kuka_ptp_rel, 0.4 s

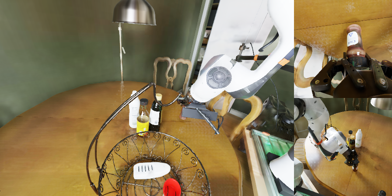R joints 24 6 -29 -150 -90 146 144, 447 -126 107, 28 -62 -74, 92 40 1, 47. Camera 364 487 461, 42 -76 -50, -85 -52 6

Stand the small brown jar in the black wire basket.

PTP_REL {A1 -0.24, A2 -2.22, A3 0.29, A4 -0.48, A5 1.33, A6 -1.10, A7 -2.27}
GRIP(6.3)
